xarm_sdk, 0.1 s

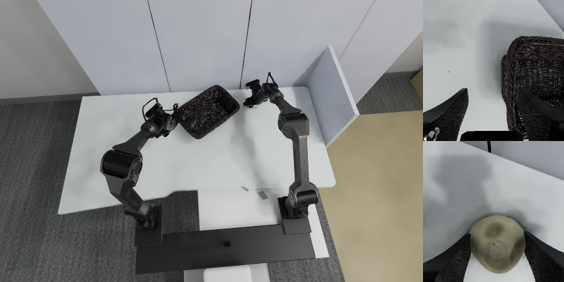R 567 -226 13, 36 15 -92, 37 -93 -1, 64. L 373 190 149, 42 -7 -91, 54 -78 31, 61. Camera -195 48 1072, 46 -3 -89, -7 -100 -1
right.set_servo_cartesian([567.2, -226.2, 13.0, -179.7, -22.8, 21.7])
right.set_gripper_position(544)
left.set_servo_cartesian([373.3, 189.8, 148.7, 161.1, -16.8, 40.5])
left.set_gripper_position(516)

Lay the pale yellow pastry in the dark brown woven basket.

right.set_servo_cartesian([566.7, -226.2, 20.9, -179.7, -22.8, 21.7])
right.set_gripper_position(532)
left.set_servo_cartesian([373.1, 189.8, 148.7, 161.1, -16.8, 40.5])
left.set_gripper_position(513)
